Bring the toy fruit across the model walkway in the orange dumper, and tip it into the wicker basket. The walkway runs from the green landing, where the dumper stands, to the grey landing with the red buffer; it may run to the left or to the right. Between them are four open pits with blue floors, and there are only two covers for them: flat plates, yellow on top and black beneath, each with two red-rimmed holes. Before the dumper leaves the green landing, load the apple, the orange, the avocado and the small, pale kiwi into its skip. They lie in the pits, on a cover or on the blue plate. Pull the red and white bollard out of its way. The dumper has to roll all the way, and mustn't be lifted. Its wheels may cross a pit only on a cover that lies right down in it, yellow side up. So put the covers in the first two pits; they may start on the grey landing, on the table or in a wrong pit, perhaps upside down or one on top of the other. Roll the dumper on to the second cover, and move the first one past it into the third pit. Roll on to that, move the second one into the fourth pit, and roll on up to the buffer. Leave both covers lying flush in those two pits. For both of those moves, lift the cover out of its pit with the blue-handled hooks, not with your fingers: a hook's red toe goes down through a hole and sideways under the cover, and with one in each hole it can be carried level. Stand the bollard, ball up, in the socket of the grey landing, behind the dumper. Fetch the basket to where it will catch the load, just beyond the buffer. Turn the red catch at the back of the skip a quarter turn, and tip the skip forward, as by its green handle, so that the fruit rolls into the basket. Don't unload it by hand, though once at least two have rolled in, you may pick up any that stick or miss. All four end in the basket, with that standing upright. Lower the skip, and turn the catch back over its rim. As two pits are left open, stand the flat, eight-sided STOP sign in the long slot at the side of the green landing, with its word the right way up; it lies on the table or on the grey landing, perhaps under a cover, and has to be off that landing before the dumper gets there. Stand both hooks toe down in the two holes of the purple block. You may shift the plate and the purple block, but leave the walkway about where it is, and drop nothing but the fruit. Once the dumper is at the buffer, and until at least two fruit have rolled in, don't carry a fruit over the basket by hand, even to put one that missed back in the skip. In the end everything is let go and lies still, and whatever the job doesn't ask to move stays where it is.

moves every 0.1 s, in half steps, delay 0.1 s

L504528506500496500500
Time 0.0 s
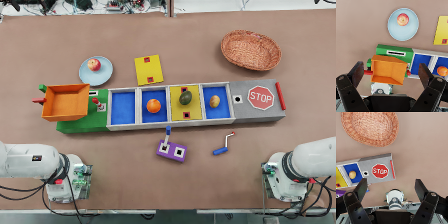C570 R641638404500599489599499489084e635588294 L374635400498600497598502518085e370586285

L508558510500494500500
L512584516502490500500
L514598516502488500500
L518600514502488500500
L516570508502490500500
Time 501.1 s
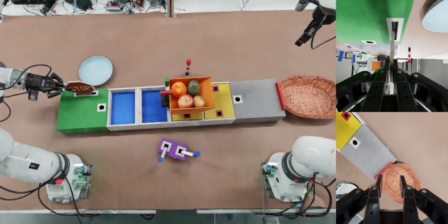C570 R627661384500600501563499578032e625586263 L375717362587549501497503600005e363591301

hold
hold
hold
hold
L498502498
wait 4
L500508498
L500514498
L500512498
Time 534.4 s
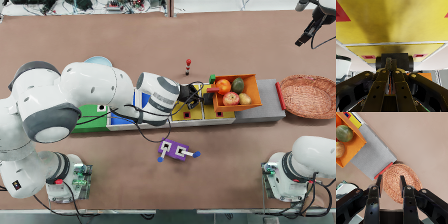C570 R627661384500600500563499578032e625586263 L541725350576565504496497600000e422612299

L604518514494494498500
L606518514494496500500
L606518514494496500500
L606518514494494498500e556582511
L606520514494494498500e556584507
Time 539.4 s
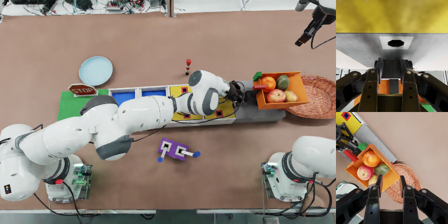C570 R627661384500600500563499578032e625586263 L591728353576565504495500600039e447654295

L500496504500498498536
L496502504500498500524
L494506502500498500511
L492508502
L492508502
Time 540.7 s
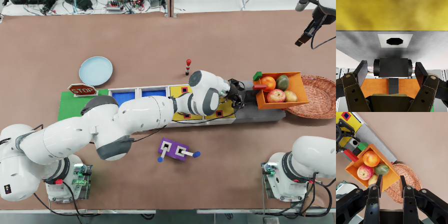C570 R627661384500600500563499578032e625586263 L592728354576565505494500600075e447656295

L520500500
L522502500
L522502502
L524502501
L526500501
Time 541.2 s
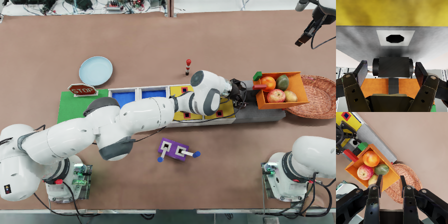C570 R627661384500600500563499578032e625586263 L594728354577564505494500600075e447660295

L520500498
L514500498500504500460
L510500498500504502460
L506500500500504502460
L504498500500502502460
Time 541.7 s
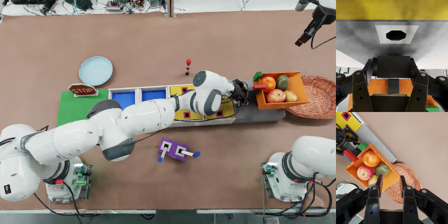C570 R627661384500600500563499578032e625586263 L597728354577564504494500600051e448665296

L504500498500502502460
L502500498500502502460
L502500498500502502460
hold
hold
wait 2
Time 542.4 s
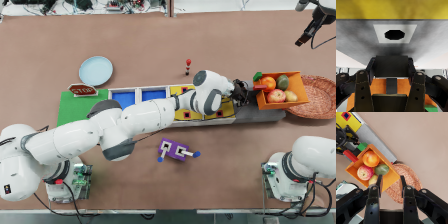C570 R627661384500600500563499578032e625586263 L597728354577564504494500600051e448666296

hold
L502500496
L504500496
L504500496
L504498496
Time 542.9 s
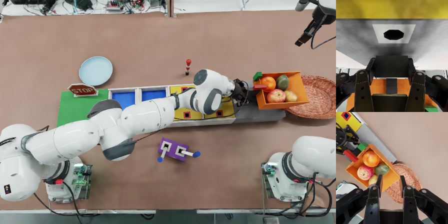C570 R627661384500600500563499578032e625586263 L597728355576565504495500600051e447666296

L504498496
L504498496
L504498496
L504498496
L504498496
L504498496
L504498496
L504498496
R486516486500490500506 L504498496
R473532471500480500506 L504498496
R457550455500468500505 L504498496
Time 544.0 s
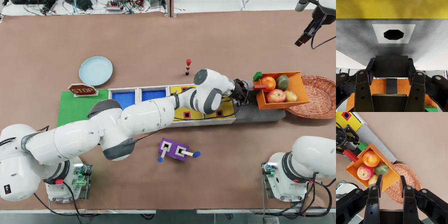C570 R626662383500600500560500580038e625586263 L597728355576565504495500600051e447667296

R447562441500462500500 L504498496
R451558441504466500500 L504498496
R453556435506466500500 L504498496
R454556431508464500500 L504498496
R458550433508466500500 L504498496
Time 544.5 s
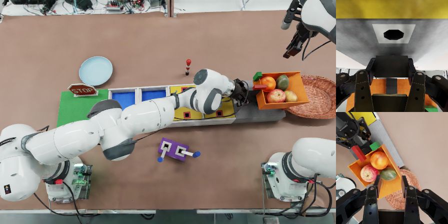C570 R616673376500600497541503591038e625587259 L597728355576565504495500600051e447667296

R456554431508464500500 L504498496
R456556431508462500500 L504498496
R459552437508466500500 L504498496
R461552437508466500500 L504498496
R463548441508468500500 L504498496
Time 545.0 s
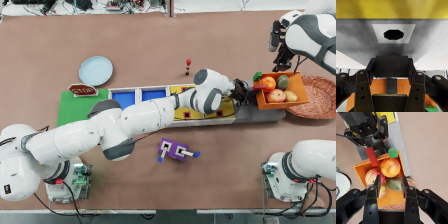C570 R607683366501600497519503598038e626588253 L597728355576565504495500600051e447667296

R467542447506472502500 L504498496
R473536453506476502500 L504498496
R485524466508482502500 L504498496
R489518470508486502500 L504498496
R491516472508488500500 L504498496
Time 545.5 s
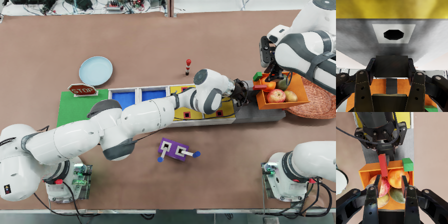C570 R602689360501600497505503600038e628589250 L597728355576565504495501600051e447667296

R489514472508488500500 L504498496
R489514474508488500500 L504498496
R491514474508490502500 L504498496
R493512476506490502500 L504498496
R493512476506490502500 L504498496
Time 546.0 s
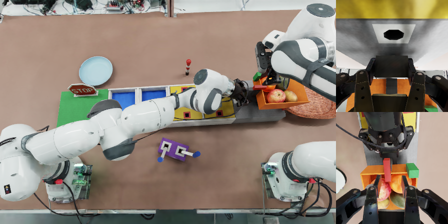C570 R600692358501600497499503600038e628589249 L597728355576565504495501600051e447667296

R494508480508492502500 L504498496
R496506482508494502500 L504498496
R500502484508496502500 L504498496
R502500486508498502500 L504498496
R502500486508498502500 L504498496
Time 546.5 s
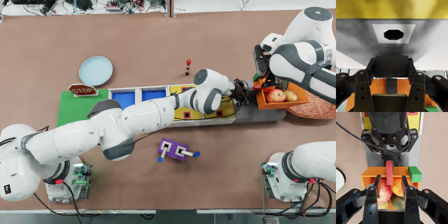C570 R599693357501600497496503600038e629589248 L597728355576565504495501600051e447667296

R502500486506498502500 L504498496
R502500486506498502500 L504498496
R502500486506498502500 L504498496
R502500486506498502500 L504498496
R502500486506498502500 L504498496
R502500488506498500500 L504498496
R502498490 L504498496
R502498494 L504498496
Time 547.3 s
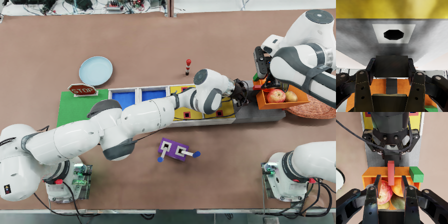C570 R599693355501600499495501600038e629590246 L597728355576565504495501600051e447667296

L504498496
L504498496
L504498496
L504498496
L504498496
R500516506 L504498496
R500528510 L504498496
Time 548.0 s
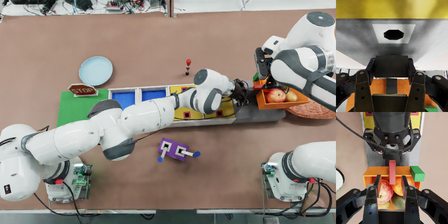C570 R599693355501600501495499600038e629590244 L597728355576565504495501600051e447667296

R500530510 L504498496
R498534508 L504498496
R494534508496502500500 L504498496
R492534508 L504498496
R492530508 L504498496
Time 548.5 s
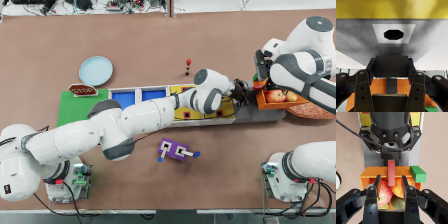C570 R600697355501600502495498600038e629590244 L597728355576565504495501600051e447667296

R490530508 L504498496
R490530508 L504498496
R488530508 L504498496
R488532508 L504498496
R488528506 L504498496
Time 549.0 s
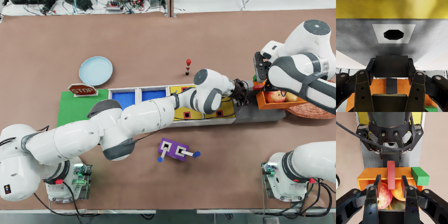C570 R600700355500600502495498600038e629590246 L597728355576565504495501600051e447667296

R488522506 L504498496
R488518506 L504498496
R488514506 L504498496
R488512506 L504498496
R488512506 L504498496
R490512506 L504498496
R490512506 L504498496
R490512506 L504498496
R490512506 L504498496
R490512506 L504498496
R490512508 L504498496
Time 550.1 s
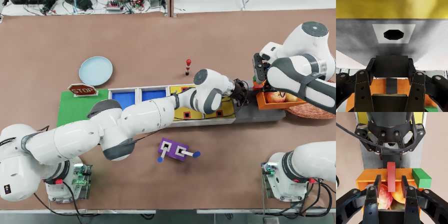C570 R600702355500600502495498600038e629589247 L597728355576565504495501600051e447667296

R490508508 L504498496
R492502508 L504498496
R492496508 L504498496
R494494508 L504498496
R494494506 L504498496
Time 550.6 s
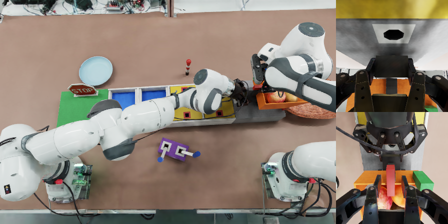C570 R599703356500600500495500600038e629588250 L597728355576565504495501600051e447667296

R496496502 L504498496
R498496502 L504498496
R498496502 L504498496
R498496502 L504498496
R498496502 L504498496
R498496502 L504498496
R498496502 L504498496
L504498496
L504498496
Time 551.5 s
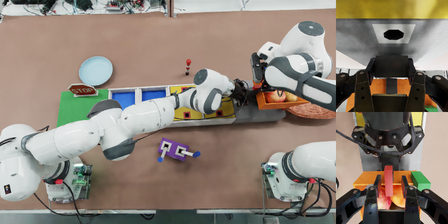C570 R599703357500600501496499600038e629588250 L597728355576565504495501600051e447667296

L504498496
R502500496 L504498496
L504498496
R502500498500498500462 L504498496
R502500498500498500462 L504498496
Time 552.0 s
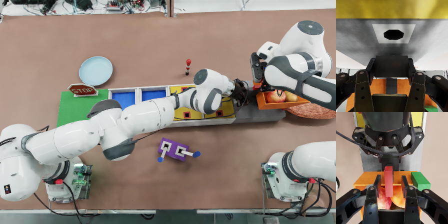C570 R599703356500600500496500600036e629588251 L597728355576565504495501600051e447667296

R502500498500498500464 L504498496
R502498506504500500480 L504498496
R502496510506500500485 L504498496
R502496510506500500485 L504498496
R502496510506500500485 L504498496
R502496510 L504498496
R502496510 L504498496
R502496510 L504498496
R502496510 L504498496
R502496508 L504498496
R502496508 L504498496
R502496508 L504498496
R502496508 L504498496
R502496508 L504498496
R502496508 L504498496
R502496508 L504498496
R502496508 L504498496
R502496508 L504498496
R502496508 L504498496
R502496508 L504498496
R502496508 L504498496
R502496508 L504498496
R502496508506518500490 L504498496
R502496508506536500490 L504498496
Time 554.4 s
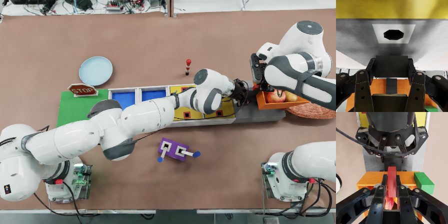C570 R599703355501600498498502600015e628588250 L597729355576565504495501600051e447667296

R502496508506564500490 L504498496
R502496508506584500490 L504498496
R504496508506604500490 L504498496
R504496508506618500490 L504498496
R504496508506626500490 L504496494
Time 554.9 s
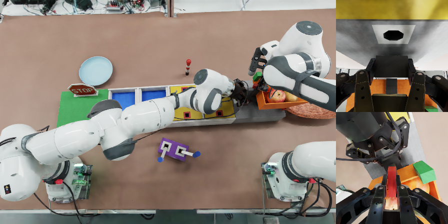C570 R598703355501600498550501587015e626589250 L597729355576565504495501600051e447667296

R506496506506628500490 L504496494
R506496506506622500490 L504496494
R506494506506616500490 L504496494
R506494506506598500490 L504496494
R508494504506582500490 L504494494
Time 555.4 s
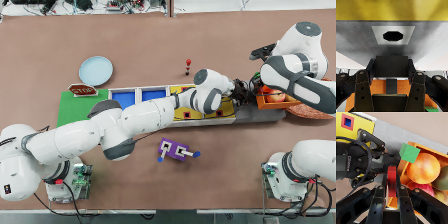C570 R598703355501600498596499526015e621590248 L597729355576565504495501600051e447667296

R508494504504552502490 L504494494
R508494504504528502490 L504494494
R508494504504512502490 L504494494
R508494504504506502490 L504494494
R508494504504504502490 L504494494
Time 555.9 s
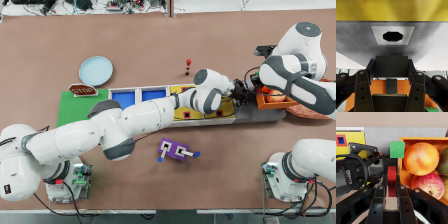C570 R598703355501600498600499506015e619590247 L597729355576565504495501600051e447667296

R508494504504504502490 L504494494
R508494504504504502490 L504494494
R508494504 L504494494
R508494504 L504494494
R508494504 L504494494
R508494504 L504494494
R508494504 L504494494
R508494504 L504494494
R508494504504504500519 L504494494
R508494504504504500519 L504494494
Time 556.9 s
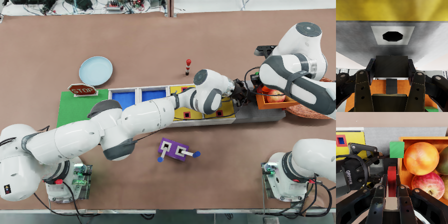C570 R598703355501600498600499506015e619590247 L597729355576565504494500600051e447667296

R508494504504502500519 L504494494
R508496496502502500510 L502496494
R508498488 L502496494
R508498484 L502496494
R508500484 L502496494
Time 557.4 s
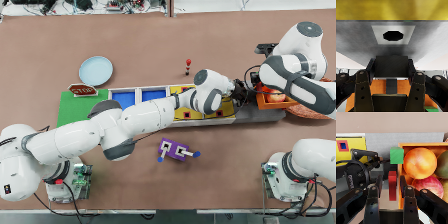C570 R598703358500600501600500505033e619591247 L597729355576565504494500600051e447667296

R508500482 L502496494
R508500482 L502496494
R508500482 L502496494
R508500482 L502496494
R508474482 L502496494
R510448482 L502496494
R510430486496496498506 L502496494
R508420492496490498506 L502496494
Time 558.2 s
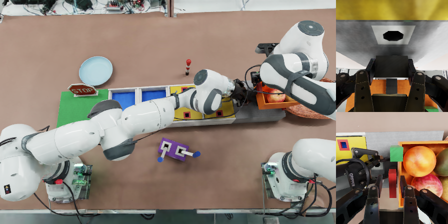C570 R597699357500600501600500504034e618591245 L597729355576565504494500600051e447667296

R510440498496474498505 L502496494
R516464504494458494500 L502496494
R520486506492446492500 L502496494
R518498508490442492500 L502496494
R512502510488440492500 L502496494
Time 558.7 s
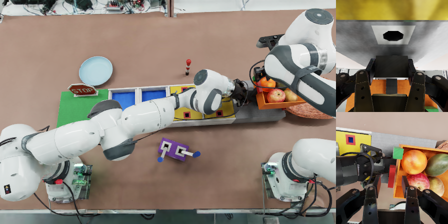C570 R598691359503600502597497525040e619592243 L597729355576565504494500600051e447667296

R506506514486438492500 L502496494
R504508516484438492500 L502496494
R504510518482438492500 L502496494
R504510520482438492500 L502496494
R506510520482440492500 L502496494
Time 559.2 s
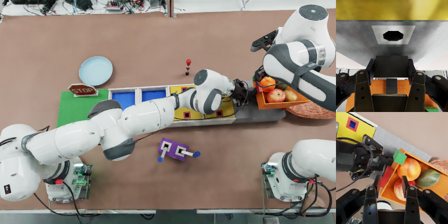C570 R599691361508600501582493557040e621590248 L597729355576565504494500600051e447667296

R506508520484440492500 L502496494
R506508520484440492500 L502496494
R508508520484438492500 L502496494
R508508518484438492500 L502496494
R508510520484438490500 L502496494
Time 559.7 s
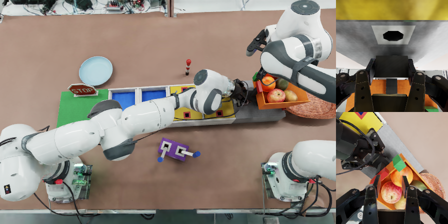C570 R599691365512599500557493582040e624588254 L597729355576565504494500600051e447667296

R508510520486438490500 L502496494
R508510520486440490500 L502496494
R508510520486440490500 L502496494
R509510522486440490500 L502496494
R509510524486438490500 L502496494
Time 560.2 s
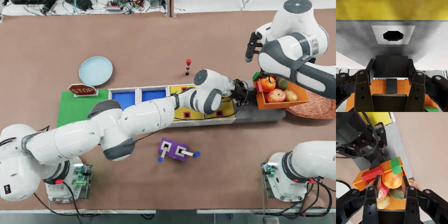C570 R599691367517599502524494597040e625587258 L597729355576565504494500600051e447667296

R509510522486444492500 L502496494
R507512522488450492500 L502496494
R508512518490466494500 L502496494
R508512514492478494500 L502496494
R508512512492486496500 L502496494
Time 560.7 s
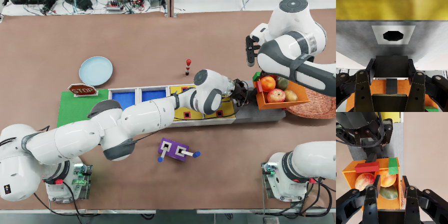C570 R599691369519598503500497600040e626586260 L597729355576565504494500600051e447667296

R508512510492490496500 L502496494
R508512510494490496500 L502496494
R508512510494492496500 L502496494
R508512510494492496500 L502496494
R508512510494492496500 L502496494
R508512510494492496500 L502496494
R508512510494492496500 L502496494
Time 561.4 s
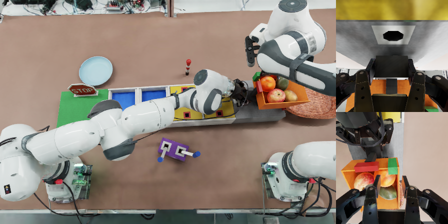C570 R600691370520598503498497600040e626586261 L597729355576565504494500600051e447667296

R506512508494494496500 L502496494
R502508506494496498500 L502496494
R500504502 L502496494
L502496494
R502496496 L502496494
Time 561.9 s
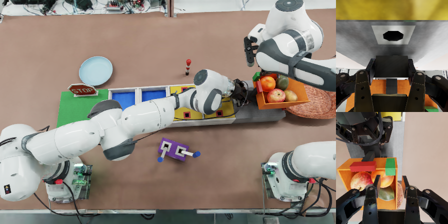C570 R600693371520598501496499600040e627586265 L597729355576565504494500600051e447667296

R504494496 L502496494
R504494494 L502496494
R504494494 L502496494
R504496494 L502496494
R504496496 L502496494
R504496496 L502496494
R504496496 L502496494
R504514494500498500500 L502496494
R504528494500496500500 L502496494
R506532494 L502496494
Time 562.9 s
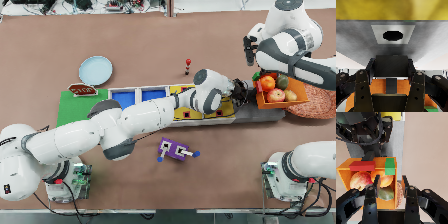C570 R600693371521598501495500600040e627586266 L597729355576565504495500600051e447667296

R504538496 L502496494
R504540496 L502496494
R504536498 L502496494
R504528496 L502496494
R502526496 L502496494
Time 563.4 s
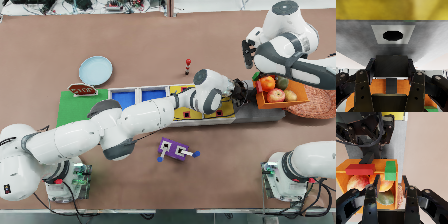C570 R600698371521598500494501600040e627586268 L597729355576565504495500600051e447667296

R502524496 L502496494
R502526496 L502496494
R502528496 L502496494
R502526496 L502496494
R502520496 L502496494
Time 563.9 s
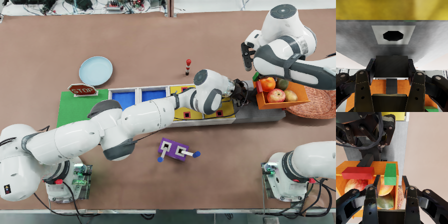C570 R600701371521598500493501600040e627586269 L597729355576565504495500600051e447667296

R502514496 L502496494
R502510496 L502496494
R502508496 L502496494
R504508496 L502496494
R504504496 L502496494
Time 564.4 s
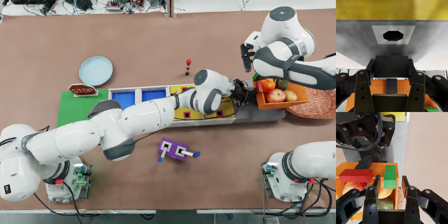C570 R600703371520598501493501600040e626586270 L597729355576565504495500600051e447667296

R502500496 L502496494
R502498498 L502496494
R502496498 L502496494
R502496498 L502496494
R502496498 L502496494
R502496498 L502496494
R502496498 L502496494
R502496498 L502496494
R502496496 L502496494
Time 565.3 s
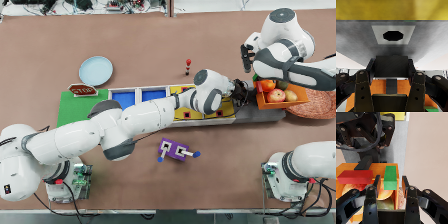C570 R600703371520598501494500600040e626586270 L597729355576565504495500600051e447667296

R502496496 L502496494
R502496496500498498460 L502496494
R502496498500498498460 L502496494
R500496498500498498462 L502496494
R500496502502500500477 L502496494
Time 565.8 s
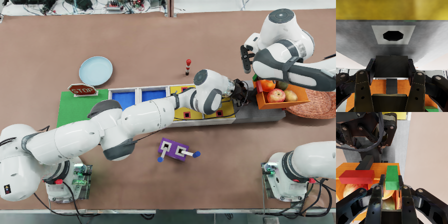C570 R601704370521598500494501600023e627586269 L597729355576565504495500600051e447667296

R500496502502500500477 L502496494
R500496502502500500477 L502496494
R500496502 L502496494
R500496502 L502496494
R500496502 L502496494
R500496502 L502496494
R500496502 L502496494
R500496502 L502496494
R500496502 L502496494
R500496502 L502496494
R500496502 L502496494
R500496502 L502496494
R500496502 L502496494
R500496502 L502496494
R500496502 L502496494
R500496502 L502496494
R500496502 L502496494
R500496504 L502496494
R500496504 L502496494
R502492504500500504490 L502496494
R504488504500500508490 L502496494
R512476504500500518490 L502496494
R518466504499498528490 L502496494
R528454505497498540490 L502496494
R536448505497498548490 L502496494
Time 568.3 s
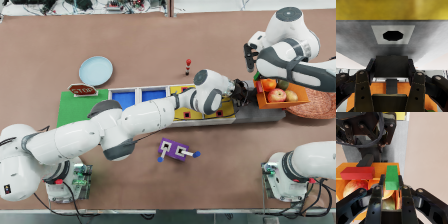C570 R602700371513599501494500600023e628586266 L597729355576565504495500600051e447667296

R542448505497498552490 L502496494
R544448507497498552490 L502496494
R546454507497498552490 L502496494
R544458507497496552490 L502496494
R542466507497496550490 L502496494
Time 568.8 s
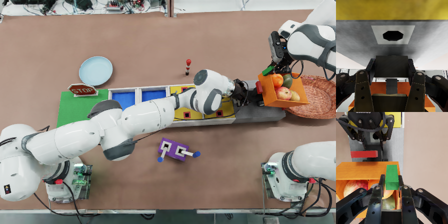C570 R611691371483599500495499600023e634586258 L597729355576565504495500600051e447667296

R540470507495496550490 L502496494
R536474507495496546490 L502496494
R534478505495494544490 L502496494
R528482505493494540490 L502496494
R524486507493494538490 L502496494
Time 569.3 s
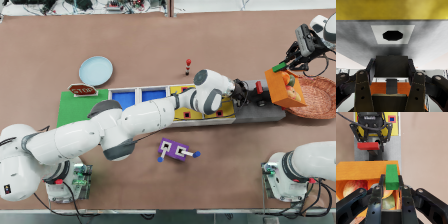C570 R620686371460592501496497600023e638587257 L597729355576565504495499600051e447667296

R520488508493494536490 L502496494
R518490510491492534490 L502496494
R516492510491492532490 L502496494
R516494512491492532490 L502496494
R516494512491492532490 L502496494
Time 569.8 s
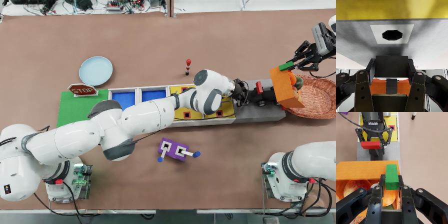C570 R626684371447585501497497600023e641586260 L597729355576565504496498600051e447667296

R516494512491492532490 L502496494
R518494512491492532490 L502496494
R518494512491494532490 L502496494
R510496512493494526490 L502496494
R510496512493494524490 L502496494
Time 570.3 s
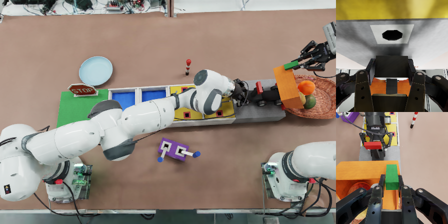C570 R630684371437578500496497600023e642586265 L597729355576565504496498600051e447667296

R510496512493494524490 L502496494
R510496512493494524490 L502496494
R512496512493494526490 L502496494
R514496512495494526490 L502496494
R514496512495494526490 L502496494
